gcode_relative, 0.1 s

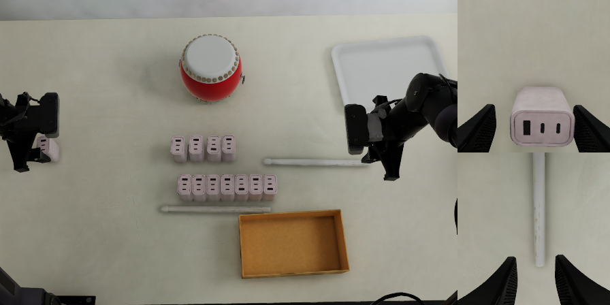R 347 -267 92, 0 16 -99, 100 4 0, 29. L 349 409 45, 5 -15 -99, -98 -19 -2, 61. Camera 17 -13 858, 38 3 -93, 5 -100 -1

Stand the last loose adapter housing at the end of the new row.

T1 G91 G1 X0.0 Y0.0 Z0.0 A0.0 B0.0 C0.0 S29.8
T2 G91 G1 X0.6 Y0.2 Z1.0 A-0.1 B-0.2 C0.1 S32.7
